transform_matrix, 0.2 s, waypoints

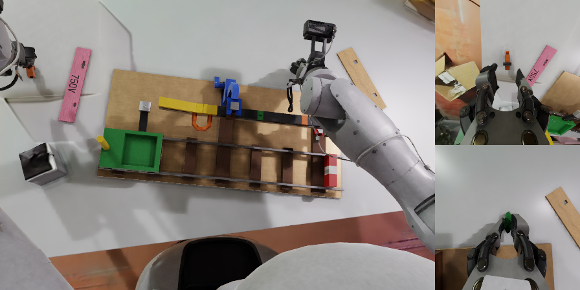R 574 -160 50, 70 -12 -71, -14 -99 3, 14. L 536 523 85, 33 8 -94, 24 -97 0, 37. Camera 155 195 868, 23 -14 -96, -3 -99 14
right matrix: 0.705 -0.142 0.695 0.574 -0.077 -0.989 -0.124 -0.160 0.705 0.034 -0.708 0.050; gripper: 0.014
left matrix: 0.914 0.239 0.328 0.536 0.224 -0.971 0.084 0.523 0.338 -0.003 -0.941 0.085; gripper: 0.037

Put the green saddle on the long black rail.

right matrix: 0.705 -0.143 0.695 0.574 -0.079 -0.989 -0.124 -0.160 0.705 0.033 -0.708 0.045; gripper: 0.000
left matrix: 0.914 0.238 0.328 0.536 0.223 -0.971 0.084 0.523 0.338 -0.004 -0.941 0.085; gripper: 0.036
